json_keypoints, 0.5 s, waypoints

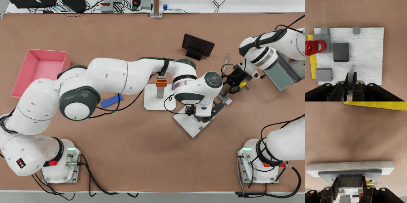R 343 -378 37, -47 54 -70, -75 -66 -1, 45. L 205 -186 103, -1 0 -100, -66 75 1, 8. Camera -96 30 1036, 36 0 -93, 0 -100 0
{"right": {"points": [399.5, -442.7, 121.4, 367.7, -357.0, 37.2, 319.1, -399.7, 36.8]}, "left": {"points": [206.5, -185.9, 223.3, 195.4, -175.1, 103.4, 214.1, -196.4, 103.1]}}

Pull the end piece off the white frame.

{"right": {"points": [399.3, -441.2, 121.4, 373.8, -349.6, 37.4, 312.2, -404.1, 36.9]}, "left": {"points": [206.5, -186.6, 227.3, 198.2, -179.1, 107.4, 211.4, -194.1, 107.2]}}
